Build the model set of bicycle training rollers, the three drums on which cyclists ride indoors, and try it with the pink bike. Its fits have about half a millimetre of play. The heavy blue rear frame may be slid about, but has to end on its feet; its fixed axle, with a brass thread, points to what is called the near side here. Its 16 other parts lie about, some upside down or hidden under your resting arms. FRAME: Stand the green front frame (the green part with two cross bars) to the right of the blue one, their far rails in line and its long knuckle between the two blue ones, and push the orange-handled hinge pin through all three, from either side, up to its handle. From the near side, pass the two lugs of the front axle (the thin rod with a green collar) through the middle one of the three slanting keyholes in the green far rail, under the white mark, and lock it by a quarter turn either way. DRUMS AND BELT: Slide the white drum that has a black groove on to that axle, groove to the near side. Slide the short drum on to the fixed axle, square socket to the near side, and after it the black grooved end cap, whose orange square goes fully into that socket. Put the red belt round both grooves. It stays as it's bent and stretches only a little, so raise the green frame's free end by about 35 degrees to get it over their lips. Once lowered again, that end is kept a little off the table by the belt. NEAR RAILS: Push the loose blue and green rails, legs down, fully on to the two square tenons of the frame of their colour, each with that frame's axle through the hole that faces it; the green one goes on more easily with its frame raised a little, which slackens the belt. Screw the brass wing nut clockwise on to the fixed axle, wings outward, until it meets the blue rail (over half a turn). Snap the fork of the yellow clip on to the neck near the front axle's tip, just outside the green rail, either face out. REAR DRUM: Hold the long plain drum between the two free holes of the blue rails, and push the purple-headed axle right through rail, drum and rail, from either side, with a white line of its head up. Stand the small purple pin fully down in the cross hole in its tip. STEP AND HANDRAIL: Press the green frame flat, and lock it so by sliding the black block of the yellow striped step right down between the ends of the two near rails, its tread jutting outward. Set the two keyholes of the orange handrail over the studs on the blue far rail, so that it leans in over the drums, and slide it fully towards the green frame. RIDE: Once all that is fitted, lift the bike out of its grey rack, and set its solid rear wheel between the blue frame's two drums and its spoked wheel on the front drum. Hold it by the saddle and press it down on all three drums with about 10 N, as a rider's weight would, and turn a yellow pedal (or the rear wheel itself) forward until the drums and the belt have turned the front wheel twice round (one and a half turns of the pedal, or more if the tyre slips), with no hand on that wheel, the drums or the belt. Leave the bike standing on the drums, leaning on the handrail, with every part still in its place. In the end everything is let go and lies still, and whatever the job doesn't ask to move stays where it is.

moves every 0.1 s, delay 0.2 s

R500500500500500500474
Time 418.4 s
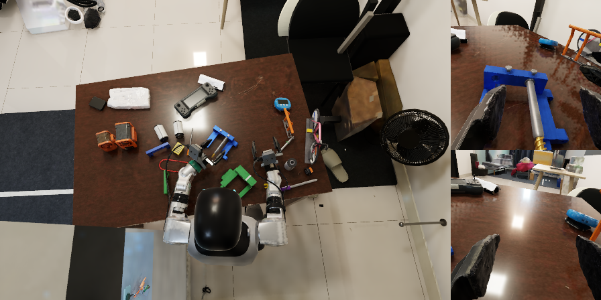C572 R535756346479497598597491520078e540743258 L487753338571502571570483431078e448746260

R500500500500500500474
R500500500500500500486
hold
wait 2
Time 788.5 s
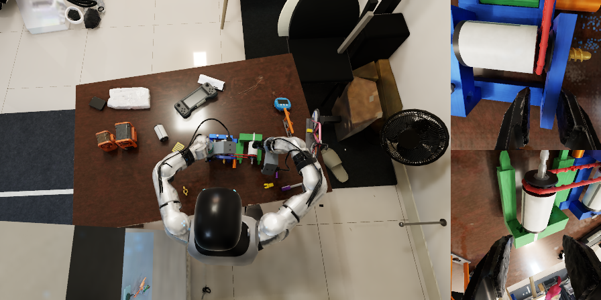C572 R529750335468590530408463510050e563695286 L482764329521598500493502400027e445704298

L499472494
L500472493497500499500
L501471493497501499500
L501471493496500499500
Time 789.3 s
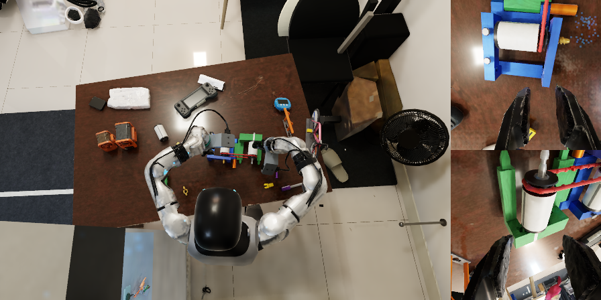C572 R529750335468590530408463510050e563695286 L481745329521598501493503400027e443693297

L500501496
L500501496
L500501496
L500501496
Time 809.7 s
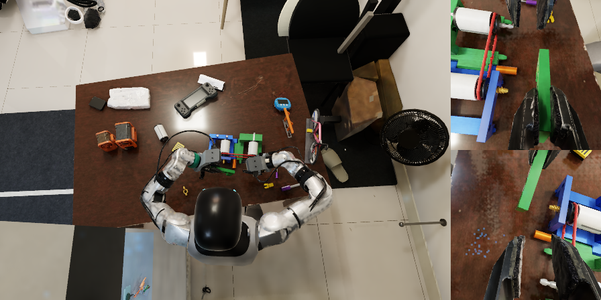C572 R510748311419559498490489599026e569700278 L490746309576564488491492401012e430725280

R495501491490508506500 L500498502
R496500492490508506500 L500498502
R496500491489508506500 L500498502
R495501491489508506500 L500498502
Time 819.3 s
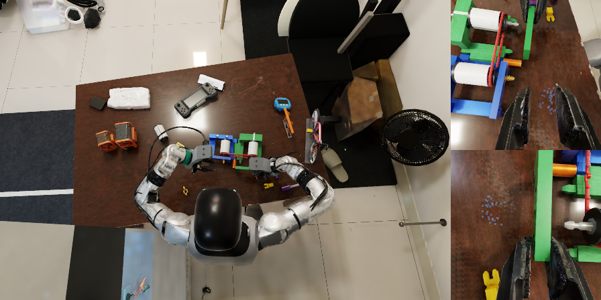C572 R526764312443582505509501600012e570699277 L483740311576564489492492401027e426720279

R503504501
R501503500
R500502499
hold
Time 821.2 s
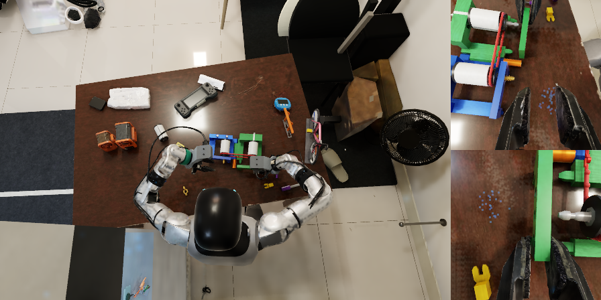C572 R527767314446584504509501600012e568701278 L483740311576564489492492401027e426720279

R499497503
R499498503
R499498503
R499498503
R499497503
R499498503
R499498503
R500498503
R499497503
R499497503
R499497503
R500497503
R500497503
R499498503
R500498503
R500498503
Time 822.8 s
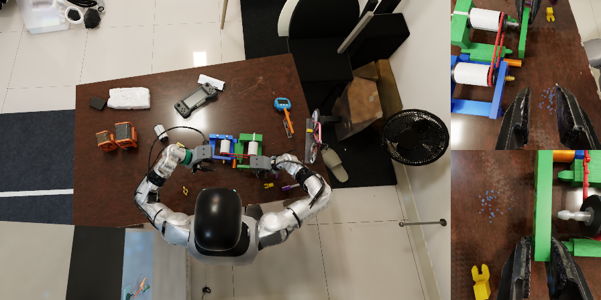C572 R528767314446584504509501600012e568701278 L483740311576564489492492401027e426720279

R499497502
R499498502
R499497502
R500498503
R500498503
R500498503
R499497502
R499497502
R499498502
R500498503
R499497503
R498497502
R499498502
R499498502
R499498502
R499498502
R499498502
R499498502
R499498502
R499498501
R499498501
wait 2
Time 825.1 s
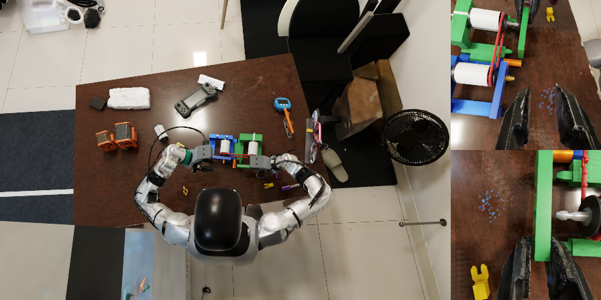C572 R527766315446584504509501600012e568700279 L483740311576564489492492401027e426720279

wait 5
R500499501
R500498501
R500498501
hold
R500499501
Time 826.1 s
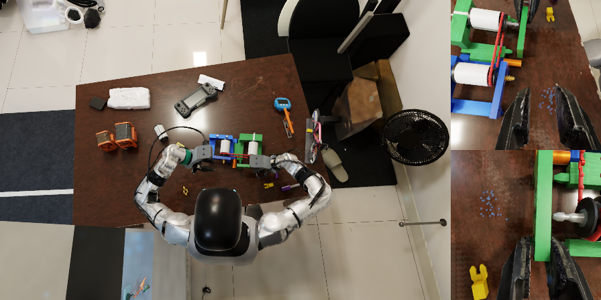C572 R527766315446584505509500600012e568700279 L483740311576564489492492401027e426720279

R500499502
R500500503
R500500503
R500500503
R499500503
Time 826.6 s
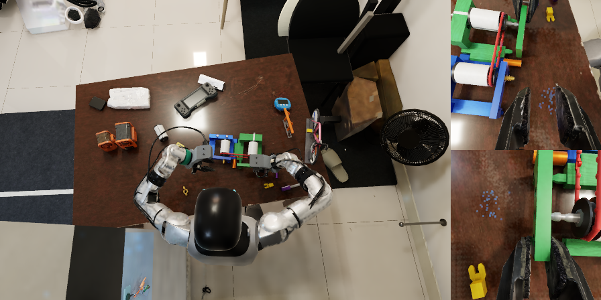C572 R527765316446584505509500600012e568700279 L483740311576564489492492401027e426720279

R499500504
R499500505
R499499505
R499499503
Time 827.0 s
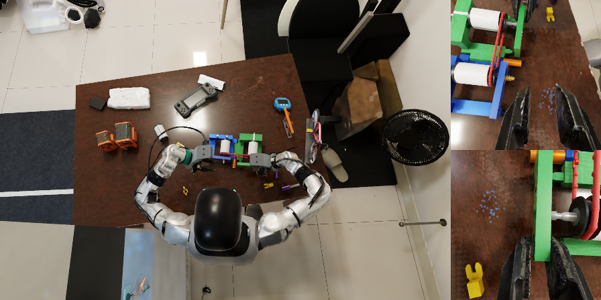C572 R528765317446584505509500600012e568700279 L483740311576564489492492401027e426720279

R499499502
hold
hold
hold
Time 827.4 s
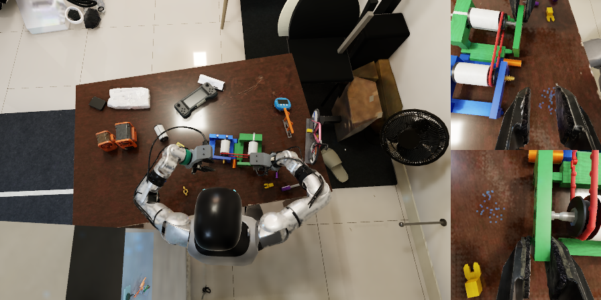C572 R528765317446584504509500600012e567701280 L483740311576564489492492401027e426720279

hold
R499500502
R499500503
R500500504
R500500505
R500500505
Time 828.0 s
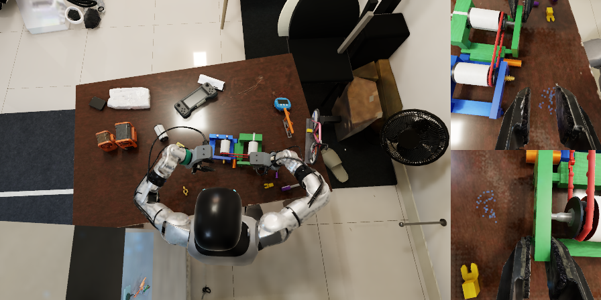C572 R528765318446584504508500600012e567701280 L483740311576564489492492401027e426720279

R501499505
R500497503500500498490
R499496502499500496490
R499496501499500494490
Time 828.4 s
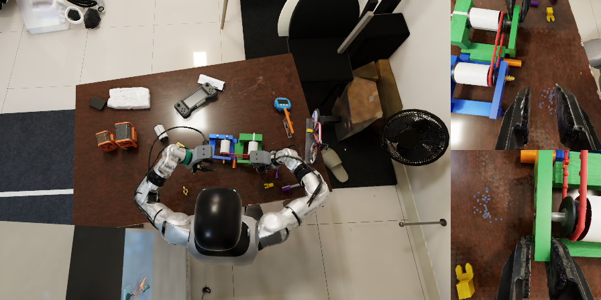C572 R528765320446584504508500600012e566701281 L483740311576564489492492401027e426720279

R500495501500500494490
R499495500500500494490
R499495501500500493490
R500496501500500495490
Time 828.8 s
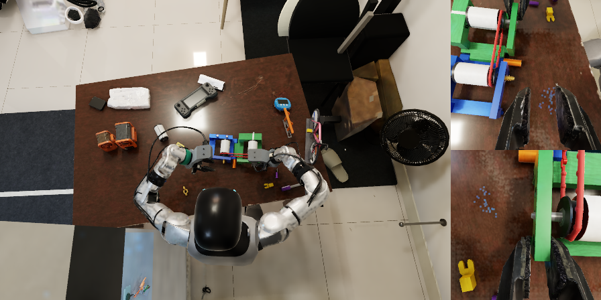C572 R527763320452588503509501600012e566699282 L483740311576564489492492401027e426720279

hold
hold
hold
hold
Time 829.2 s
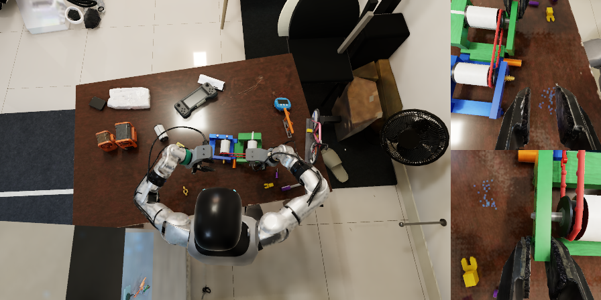C572 R527763320456590503509501600012e565698283 L483740311576564489492492401027e426720279

R500500501501499500507
R501499502
R501499503
R500499504
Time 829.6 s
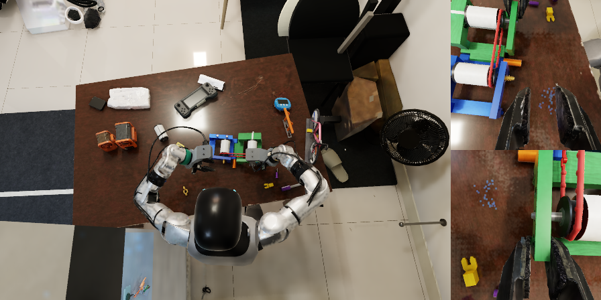C572 R527762320456590503508501600012e565698283 L483740311576564489492492401027e426720279

R500499505
R500499506
R500499506
R500499506
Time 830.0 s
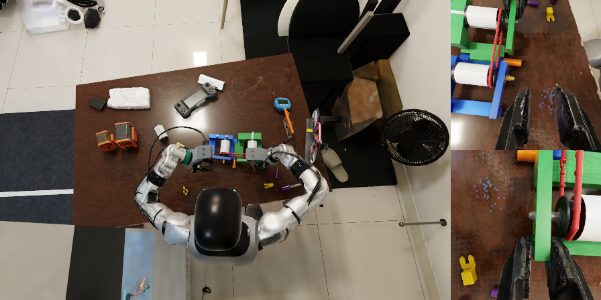C572 R528763321456590502508501600012e565698283 L483740311576564489492492401027e426720279

R500499505
R499499504
R499499502
R499499502
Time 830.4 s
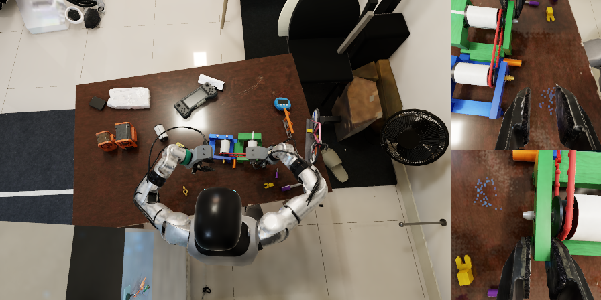C572 R528763322456590503508501600012e564699284 L483740311576564489492492401027e426720279

R499498502
R499499501
R499499501
R499498501
R499499501
R499499502
R499499502
R499499501
R499499501
R499498502501500501490
R499498503
R499498503
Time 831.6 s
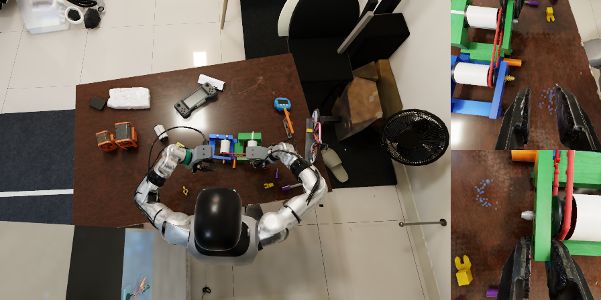C572 R528763322456590503508501600012e564699284 L483740311576564489492492401027e426720279

R499498503
R499498504
R499498504
R499498504
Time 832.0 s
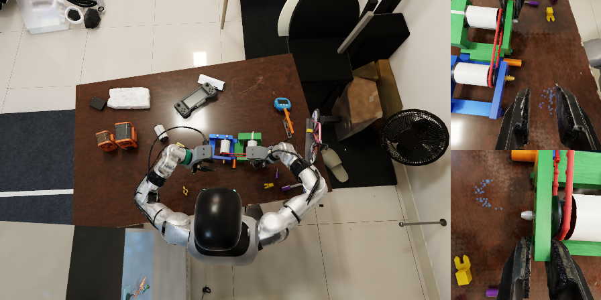C572 R528763323456590502508501600012e564699284 L483740311576564489492492401027e426720279

R499498503
R499498503
R499498503
R499498503
R499498503
R499498503
R499498503
R499498503
R499498502
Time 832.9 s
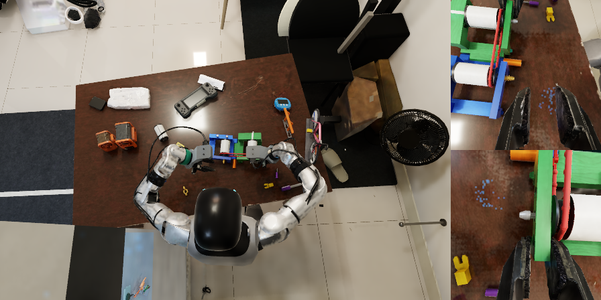C572 R528763323456590503507501600012e564699284 L483740311576564489492492401027e426720279

R499499502
R499499502
R499499502
R499499502
R499499502
R499499502
R499499502
R499499502
R499499502
R500500501501500502490
R500502501501500504490
R500503500501500505490
